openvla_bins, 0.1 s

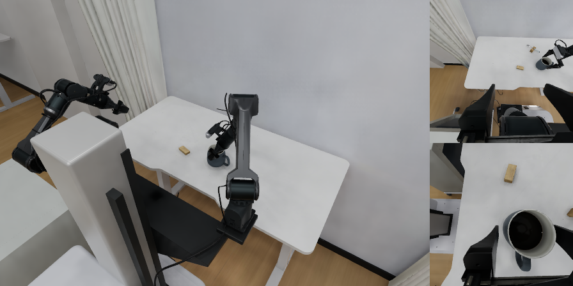R 6 40 1307, -43 51 74, 53 -53 67, 100. L -397 -150 1098, 38 13 92, 85 34 -40, 100. Camera 943, 0 -77 -64

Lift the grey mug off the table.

128 128 127 128 128 128 244 128 128 128 128 128 128 255
